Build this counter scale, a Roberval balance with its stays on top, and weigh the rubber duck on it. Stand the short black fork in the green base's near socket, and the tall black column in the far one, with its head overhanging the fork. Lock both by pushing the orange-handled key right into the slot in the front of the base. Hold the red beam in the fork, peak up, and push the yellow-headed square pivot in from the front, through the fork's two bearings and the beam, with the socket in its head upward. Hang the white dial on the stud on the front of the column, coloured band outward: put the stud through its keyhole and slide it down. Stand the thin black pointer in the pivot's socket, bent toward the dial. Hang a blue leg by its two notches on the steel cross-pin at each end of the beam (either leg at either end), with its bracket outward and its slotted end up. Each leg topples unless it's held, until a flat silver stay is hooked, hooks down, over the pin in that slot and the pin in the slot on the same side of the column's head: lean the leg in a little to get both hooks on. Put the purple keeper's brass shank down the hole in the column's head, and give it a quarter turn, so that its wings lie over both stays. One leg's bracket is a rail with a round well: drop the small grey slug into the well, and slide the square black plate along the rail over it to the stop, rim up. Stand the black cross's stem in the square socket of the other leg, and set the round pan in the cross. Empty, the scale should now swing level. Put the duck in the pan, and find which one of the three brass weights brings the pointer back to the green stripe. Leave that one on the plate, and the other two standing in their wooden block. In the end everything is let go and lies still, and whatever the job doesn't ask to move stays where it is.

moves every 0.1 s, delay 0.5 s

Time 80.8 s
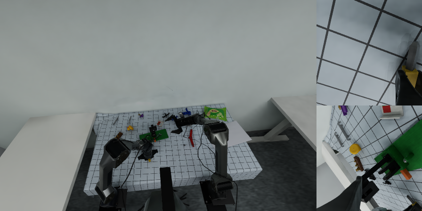C549 R515714382421561512546570445100 L475741331498600500593502537014

L502501501
L502500501
L502500502
L502500501
hold
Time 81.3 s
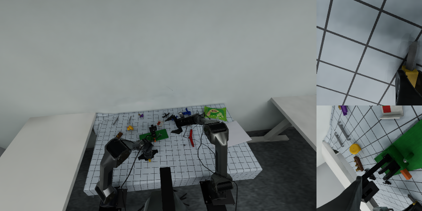C549 R515714382421561512546570445100 L475742331498600499593502538014

hold
hold
hold
R505503496499496496494 L500500500500500500514
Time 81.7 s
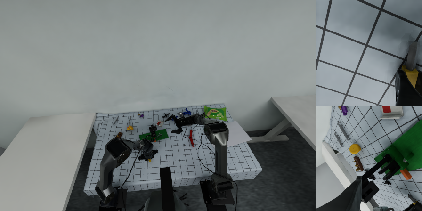C549 R515714382421561512546570445100 L475742331498600500593502538014

R510505493497493492494 L500500501500500500513
R515507489496490488488 L500489500500500500511
R519508487495488486491 L499478500
R522509485494487484486 L498470500500501500500
R524509484494486482490 L497466500500502500500
R525511484495486481485 L494465502502506499500
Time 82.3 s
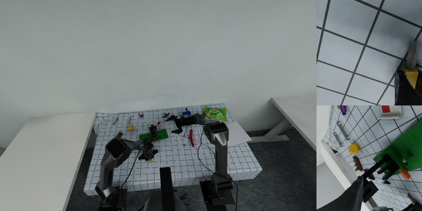C549 R516715382423563509550568447095 L475742332499600500593501538026

R526512483495486480490 L491465505504509497500
R525512483496486479485 L488463509506513496500
R524512482497486479490 L484463511507515496500
R523511483498486479485 L481462511509517497500
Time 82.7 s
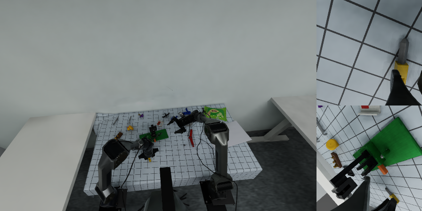C549 R523718377437577494570554453075 L476734333500600502593499537026

R523510484499486479490 L481461511510518497500
R516505490500490486495 L484473506507513499500
R516504490501490486490 L484473506507513499500
R518505488502489484490 L483470507508514500500
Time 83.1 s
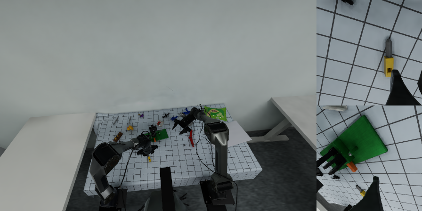C549 R532721373455588484585537462058 L475723336506599509596492526026

R515504490501492487495 L485476505507512500500
R516507489502491485495 L486473506508512500500
R518508488503490484495 L486469508510513500500
R516506491503492487500 L488475506508511501500
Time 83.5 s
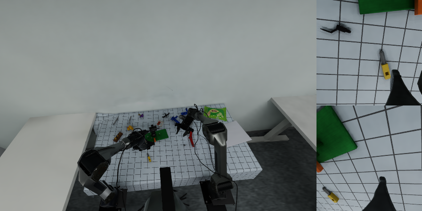C549 R538724369473594480594521474044 L472712341512597519599486509026

R517507492505491486500 L488472507509512502500
R519508492507489484500 L487467510511513502500
R515506495506491487500 L489473509509510501500
R514506495506491488500 L489472509510510502500
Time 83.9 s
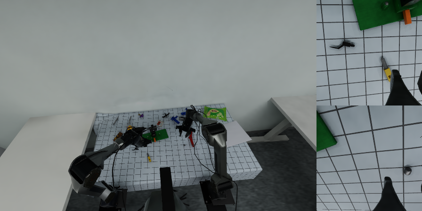C549 R544725365491597478599506485035 L468703344516595528599485493026

R514506495506491489500 L490474508509509502500
R514506494506491489500 L490472508510510502500
R509504497505494492500 L492480505507507502500
R507503499505495494500 L493483504506506502500
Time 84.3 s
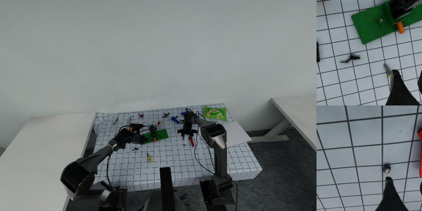C549 R550727361509598482599490496035 L465694347519591536597489478026

R506503499505495494500 L494484504505505502500
R506503499505495494500 L493484504505505502500
R505503499505495495500 L493485503505504501500
R504502500504496496500 L494487502504503501500
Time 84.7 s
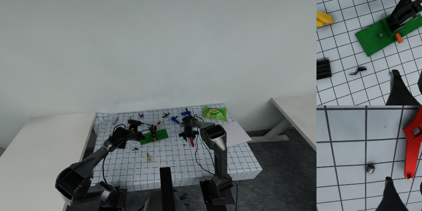C549 R555729359521597488598479504035 L463686350521588543594494468026

R503502500504496497500 L495488502504503501500
R503502500504496497500 L495488502504503501500
R503502499504496496500 L494487502504503501500
R502501500503497497500 L495489502503502501500
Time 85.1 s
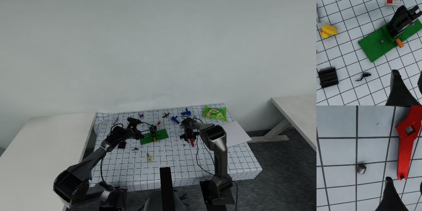C549 R557730358527596492596473508035 L462683352521586546593497463026

R500500501503498499500 L496492500
R498500502 L497495499
R498500502 L497496498
R498501502 L497496498
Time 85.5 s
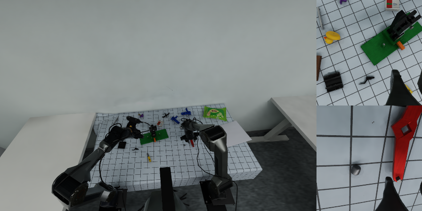C549 R559730357531595496595469511035 L461680353522585549591500460026

R498500501 L497496498
R498500501 L497497499
L498498500
hold
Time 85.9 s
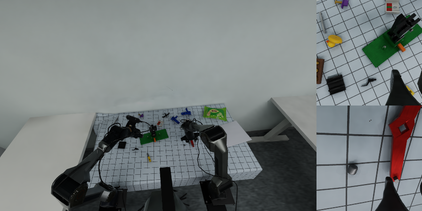C549 R560730357532595497594469511035 L461679353522584549591500459026

hold
hold
hold
R502508500
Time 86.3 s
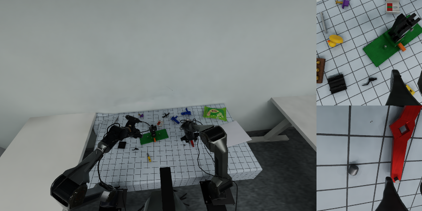C549 R559730358532595499594469511035 L460678353521584550591501459026

R504515500
R505517500
R505518499
R506516499
R507514499
R507513499
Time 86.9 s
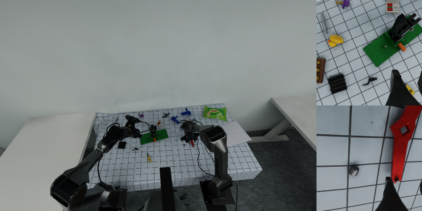C549 R559731358532595499594469511035 L460678353522584550591501459026

R507512499
R507512499
R507512498
R506510498
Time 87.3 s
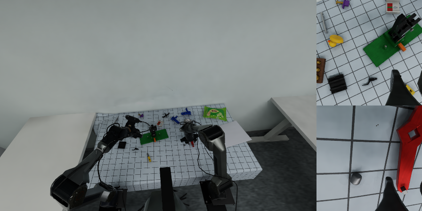C549 R560736358531595500594469512035 L460678353522584550591501459026

R505507498499501500486
R504505499499501500486
R504504499498501500493
R504504498
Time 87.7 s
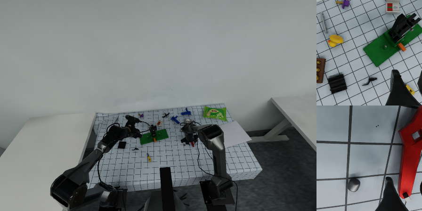C549 R561738358531595500594469512035 L460678353522584550591501459026

R504504499
R502503499
R501501500500501500492
R500500500500501500492
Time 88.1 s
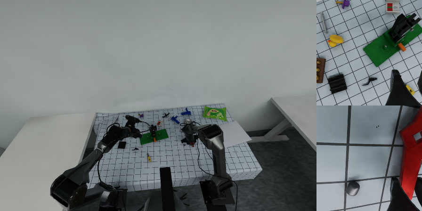C549 R561739358531595500594469512021 L460678353522584550591501459026

hold
hold
hold
R500500501500500500507
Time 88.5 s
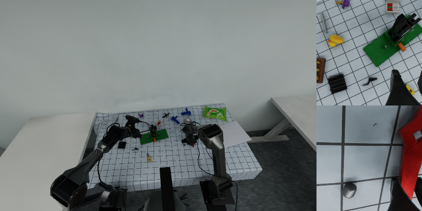C549 R562740357531595499594469512018 L460678353522584550591501459026

R500500501500500500490
hold
hold
hold
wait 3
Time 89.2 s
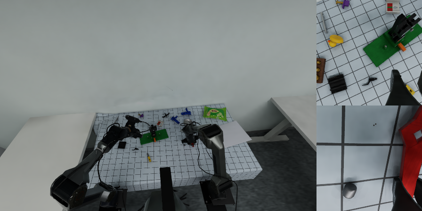C549 R562740357531595499594469511017 L460678353522584550591501459026

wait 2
R498492503502499500490 L504501498497498497500
R497484505503497501490 L509502497493497494500
R493483512507494502490 L513503495489496491500
R489484518511490503490 L516506494486495489500
R483488522514487505490 L518508493484495488500
R478491525517484507490 L519509492483495487500
R472491524518483509490 L520509492482495486500
R468489523518482510490 L521509492482495486500
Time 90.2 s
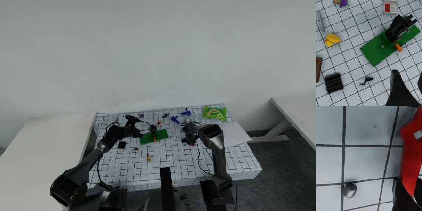C549 R561738359530595501595470512017 L463677352525585547592494461026

R463487520517482511490 L521508491482495485500
R460485517516481512490 L521508491483495485500
R457483512515481513490 L522507491483495484500
R455482509514481514490 L522507492484496484500
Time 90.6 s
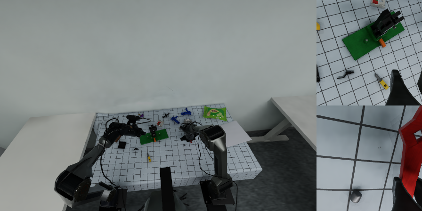C549 R555736367521595522594474523017 L469679350538587533591471471026

R452481503513480515490 L515506494488498489500
R451480499512480515490 L508506496493499494500
R450479493510479515490 L502507496496500498500
R450478489509479516490 L500507497
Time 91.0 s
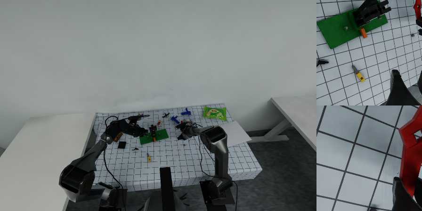C549 R544733372503592539591481537017 L476680348552583521586451484026

R463483490507485512490 L500508497
R464482486505485512490 L500508496497501501500
R462481482505484513490 L500507497
R467483484504486511490 L500504497
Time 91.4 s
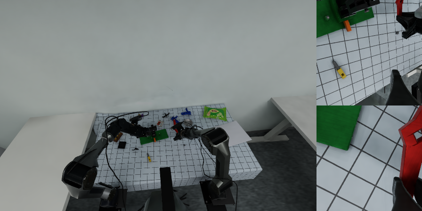C549 R533729372483587546585489552017 L479680348558580518582443488026

R465481479504485512490 L500502498
R464480475503484513490
R468482476502485512490
R467480473501484513490
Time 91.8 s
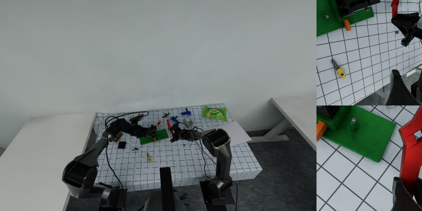C549 R522725369466582546577496564017 L479681348558580517582443489026

R467479469501484513490
R470480470501485512490
R471480466500484512490
R473479466499484512490
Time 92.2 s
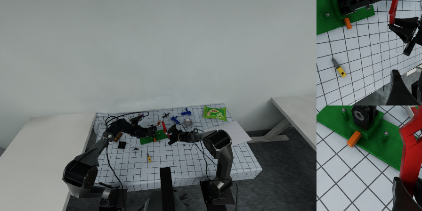C549 R512721362448575541565503576017 L479682347558580516582443489026

R475480465499485512490
R481484474499489509490
R484485476499491508490
R486486478499492507490
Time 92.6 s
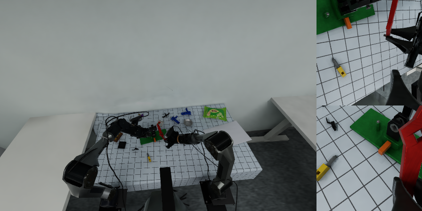C549 R505717354435569532553510584017 L479682347558580516582443489026

R487486477499491507490
R488487479499492507490
R489488481499493506490
R490489482499494506490
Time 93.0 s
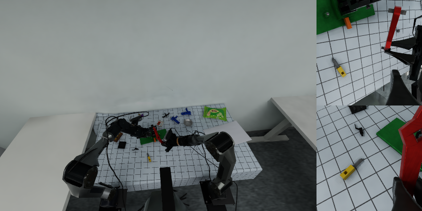C549 R501714348428565524543515589017 L479682347558580516582443489026

R491489483499494505490
R491489484500494505490
R491488484500494505490
R492490486500495505490
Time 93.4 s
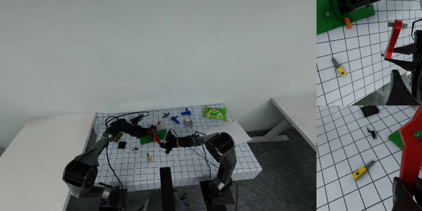C549 R499713343424562519537518591017 L479682347558580516582443489026

R494491488499496504490
R495492490500497503490
R495492491500497503490
R495492492500498503490
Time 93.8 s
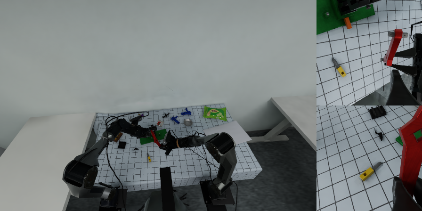C549 R497712341422560515533520592017 L479682347558580516582443489026

R495493492500498503490
R496494493500498503490
R498496496
R499497499
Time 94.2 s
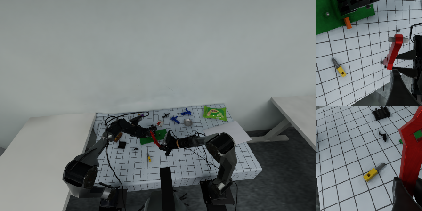C549 R497711340421560514532520593017 L479682347558580516582443489026

hold
hold
hold
hold
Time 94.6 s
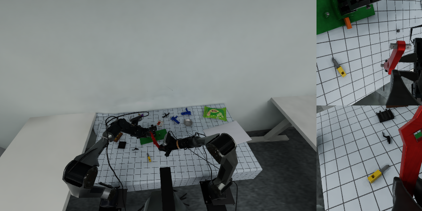C549 R496709338419558512529521593017 L479682347558580516582443489026

L504508501
L508514502
L509516501
L510515502500499498500
L510512503
L509509504
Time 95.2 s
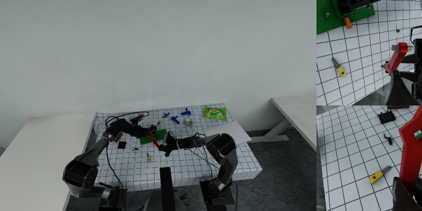C549 R496709338419557512529521593017 L479682347558580516582443489026

L508508503
L508507503
L508507503
L508507503
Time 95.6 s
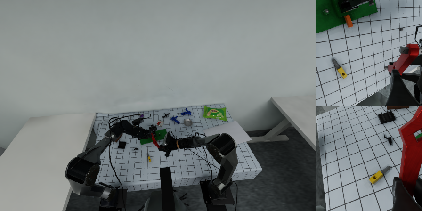C549 R496709338419557512529521593017 L481687347558581514582443489026

L506505502
L504503502501499499489
L503501501501499499489
L502501501501499499494
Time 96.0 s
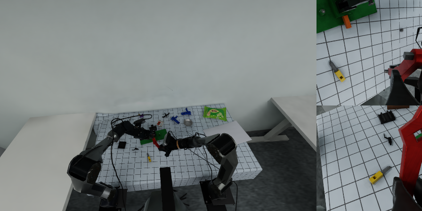C549 R496709338419557512529521593017 L483690348558580514582443489026

L502501501
L502501501
L502500501
L501500501500500500494
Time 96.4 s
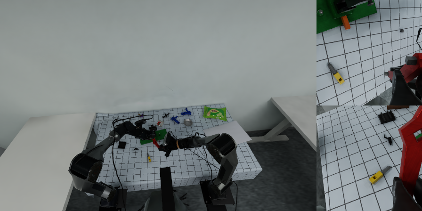C549 R496709338419557512529521593017 L484691348558580515582443489016

L500500500500500500494
hold
hold
hold
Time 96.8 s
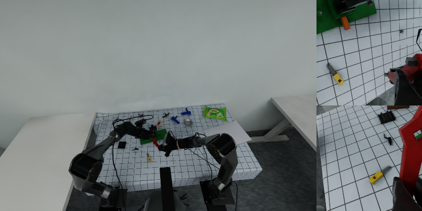C549 R496709338419557512529521593017 L484691348558580515581443489016

hold
L500500500500500500491
L500500500500500500491
L500500500500500500491
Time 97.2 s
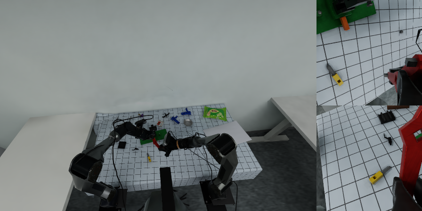C549 R496709338419557512529521593017 L484691348558580515581443489010

hold
hold
hold
hold
hold
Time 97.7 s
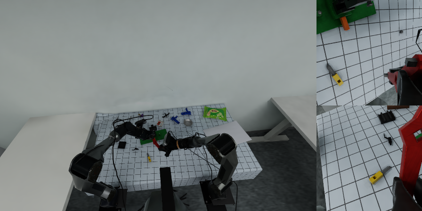C549 R496709338419557512529521593017 L484691348558580515581443489010

hold
R500500500500500500514
R500500500500500500514
R500500500500500499510
hold
R501502500
R501503500
R510497499
R519491498
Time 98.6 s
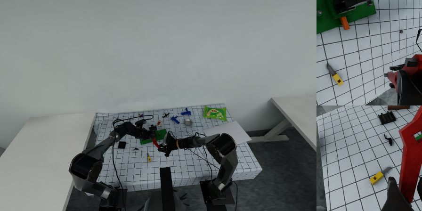C549 R495709338419557512529521593029 L484691348558580515581443489010

R526488496
R530488494
R521493494
R511497494
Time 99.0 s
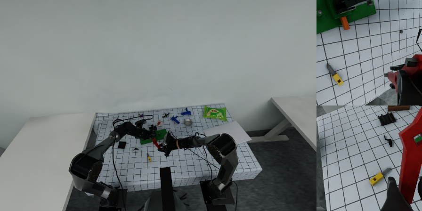C549 R495708338418557512529521593029 L484691348558580515581443489010

R504501495
R503502496
R503502496
R503502496
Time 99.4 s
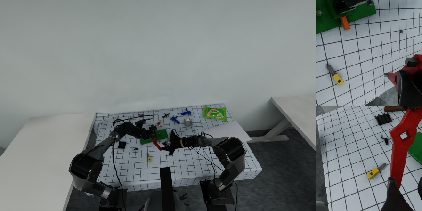C549 R503703338419557513529519594029 L484691348558580515581443489010

R502502497
hold
hold
hold
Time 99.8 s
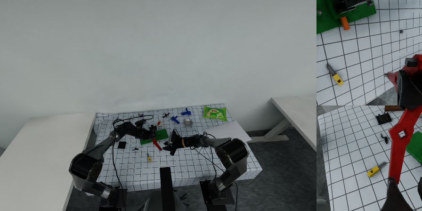C549 R504703337419558513529520594029 L484691348558580515581443489010

hold
L494496501503502503491
L488494503507503507491
L482490504510504510491
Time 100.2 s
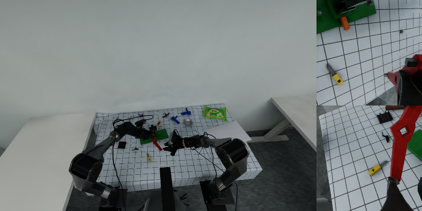C549 R504703337419558512529521593029 L484692348558580515581443489010

L479485505513505512491
L477482507515505513491
L475480507516505514491
R487495506501503504500 L474480507517505515491
R473490511502506509500 L473480508518505515491
R475491510502505508500 L482484507513503510491
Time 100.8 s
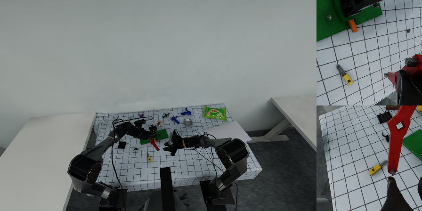C549 R504703337419558512529521593029 L480691349551584519586452482010

R471490514504507509500 L483485507513503509491
R465489516505508510500 L482486507513502509491
R466489516505508509500 L483486506513502508491
R463491517505511509500 L481486506514502509491
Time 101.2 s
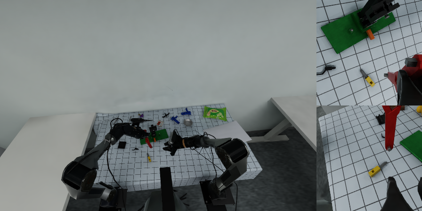C549 R500702338417554515532523592029 L471685350537588531591473468010

R461493518505514509500 L480486507515502510491
R466495516504513507500 L483487506513502509491
R467501515503516506500 L488490505509501506491
R466506514503519504500 L494493504505500502491
